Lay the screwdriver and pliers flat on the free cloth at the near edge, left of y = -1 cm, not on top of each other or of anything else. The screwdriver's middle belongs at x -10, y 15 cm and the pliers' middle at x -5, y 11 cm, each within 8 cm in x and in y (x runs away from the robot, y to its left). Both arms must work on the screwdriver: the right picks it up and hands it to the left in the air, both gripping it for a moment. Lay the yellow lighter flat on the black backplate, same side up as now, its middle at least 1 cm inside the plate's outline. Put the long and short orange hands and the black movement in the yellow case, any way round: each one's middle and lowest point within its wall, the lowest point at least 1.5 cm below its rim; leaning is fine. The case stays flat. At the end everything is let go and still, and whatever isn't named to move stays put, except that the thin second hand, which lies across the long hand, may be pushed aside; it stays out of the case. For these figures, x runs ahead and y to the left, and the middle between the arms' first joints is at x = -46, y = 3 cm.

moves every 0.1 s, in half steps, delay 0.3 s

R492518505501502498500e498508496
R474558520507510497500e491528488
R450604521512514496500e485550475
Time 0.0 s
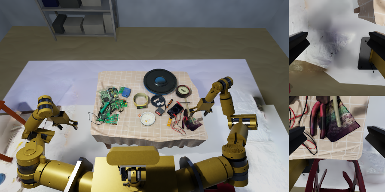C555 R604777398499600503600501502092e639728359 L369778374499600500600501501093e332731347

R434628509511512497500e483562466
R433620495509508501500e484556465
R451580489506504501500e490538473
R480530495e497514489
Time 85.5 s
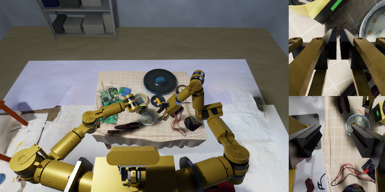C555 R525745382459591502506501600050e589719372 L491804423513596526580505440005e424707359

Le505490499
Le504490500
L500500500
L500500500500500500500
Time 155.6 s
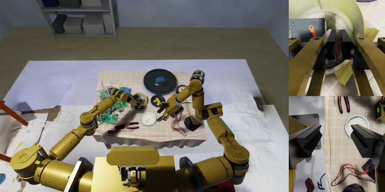C555 R525745382459591502506501600050e589719372 L498804446547583530556498417008e419712360

L502504501
Le497490505
Le497490505
Le497490505
Le497490505
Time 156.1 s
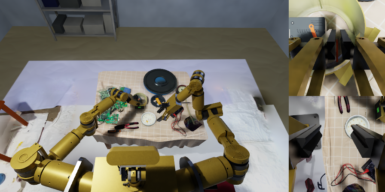C555 R525745382459591502506501600050e589719372 L498804446547583530556498417008e419712360

L500500500500500500500
hold
L500500500500500500492
L500500500500500500492
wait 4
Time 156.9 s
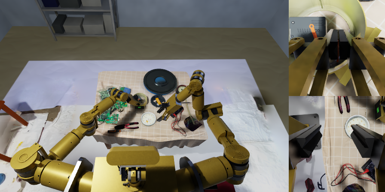C555 R525745382459591502506501600050e589719372 L497804445547583530556498417003e419712360

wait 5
L502498501
L502494501
L502494501
L502494501
L502494501
L503494502
L503494502
L503494502
L501496503
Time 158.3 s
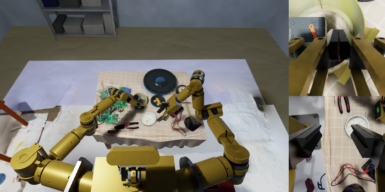C555 R525745382459591502506501600050e589719372 L498804445547583530556498417003e419712360

hold
hold
hold
L502496501
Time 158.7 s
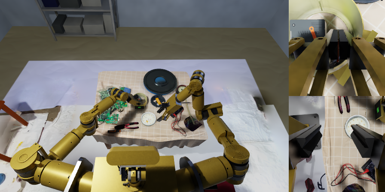C555 R525745382459591502506501600050e589719372 L498803445547583530556498417003e419711360

L502494501
L502494501
L502496501
L502496501
L500494500
L500494500
L502496501
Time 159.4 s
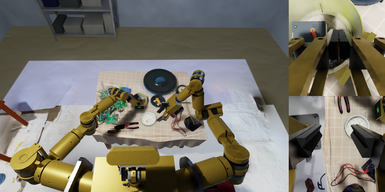C555 R525745382459591502506501600050e589719372 L498802446547583530556498417003e419711360

L502496501
L502496501
L502494501
L500494500e494490506
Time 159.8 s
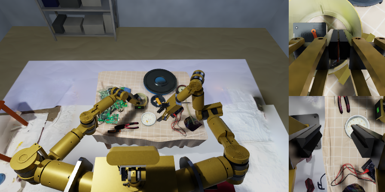C555 R525745382459591502506501600050e589719372 L498801446547583530556498417002e419710361

L500494500e493490508
L494496506
L500496504
L502496501
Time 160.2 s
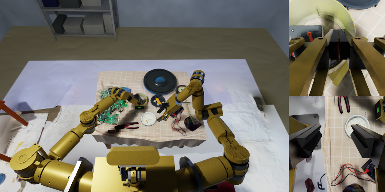C555 R525745382459591502506501600050e589719372 L499800445547583529556497417002e419709361

L502496501
L502496504
L503496502
L502496501
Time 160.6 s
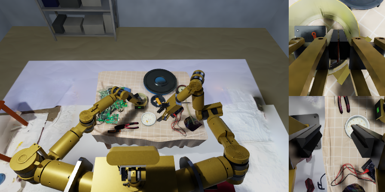C555 R525745382459591502506501600050e589719372 L499799446547583530556498417002e419709361

L502500501
L503504502
L503504502
L503504502e498492503
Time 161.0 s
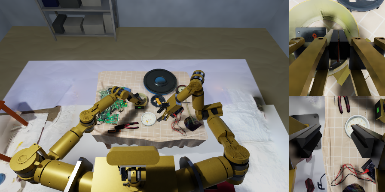C555 R525745382459591502506501600050e589719372 L499798446547583530556498417002e419708361

L505504503e500492504
L496502507
L497502505
L501506503
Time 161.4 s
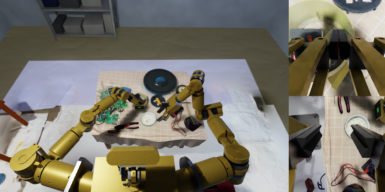C555 R525745382459591502506501600050e589719372 L501799445548582530556498417002e420708361

L501506503
L501506503
L501506503
L499506502
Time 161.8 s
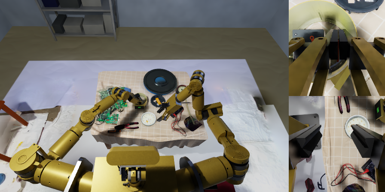C555 R525745382459591502506501600050e589719372 L501799446548582531556499417002e420708361

L500506500500500500498
hold
hold
hold
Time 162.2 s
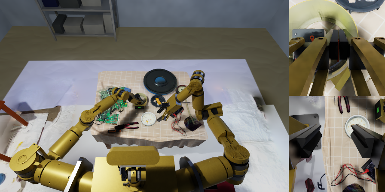C555 R525745382459591502506501600050e589719372 L501800446548582531557499418002e420708361

hold
L500502500
L500504500
L498504499501502498498
L498504499
L498504499
L500504500
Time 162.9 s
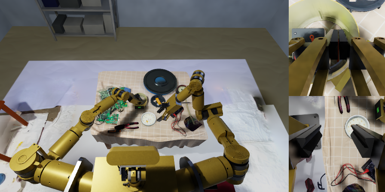C555 R525745382459591502506501600050e589719372 L500801446548582531556499417002e420708361

L500506500499500497498
L498504499e478496513
L498504499e478494513
L495504504e479498511
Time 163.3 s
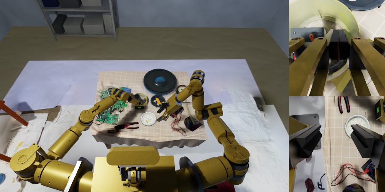C555 R525745382459591502506501600050e589719372 L500802447549581531556498417002e418708362

L497504501e479502511
L498504499501500498499e477500512
Le479500511
L497504501
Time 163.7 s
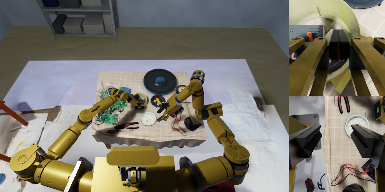C555 R525745382459591502506501600050e589719372 L500803446549581531556498417002e416708363

Le505504496
hold
L500502500
L500504500
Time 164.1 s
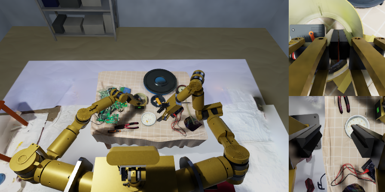C555 R525745382459591502506501600050e589719372 L499803447550581532556498417002e414708364

L501504498
hold
L500502500
L499502502
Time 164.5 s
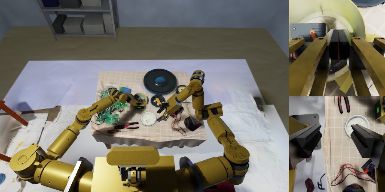C555 R525745382459591502506501600050e589719372 L499804447550581532556498417002e414709364

Le511504493
Le510504495
Le510504495
Le510502495
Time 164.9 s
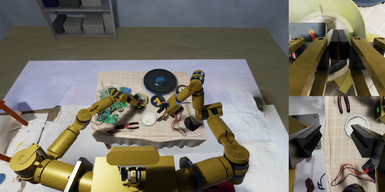C555 R525745382459591502506501600050e589719372 L499804447550581532556498417002e415709364

hold
hold
hold
hold
